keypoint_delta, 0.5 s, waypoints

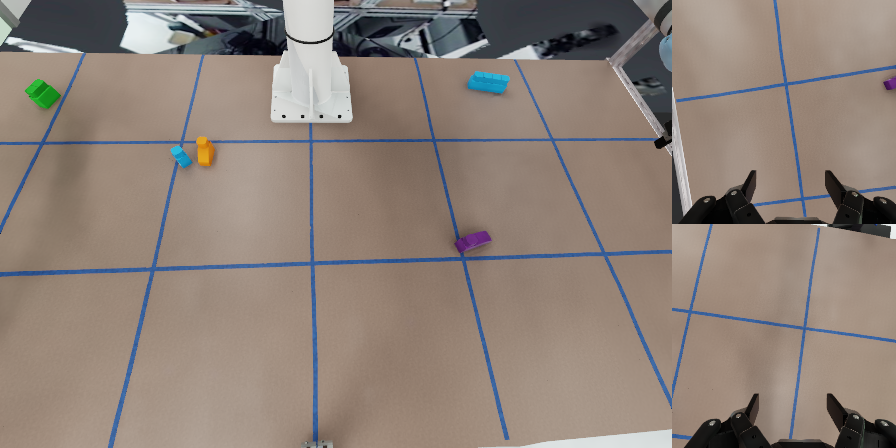R -780 470 303, 0 99 -10, -98 -2 -18, 87. L 787 464 414, 3 100 1, -99 3 11, 88. Camera 703, 4 91 41, 100 -5 0

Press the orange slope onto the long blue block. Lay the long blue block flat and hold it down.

L460547527520503531516493508
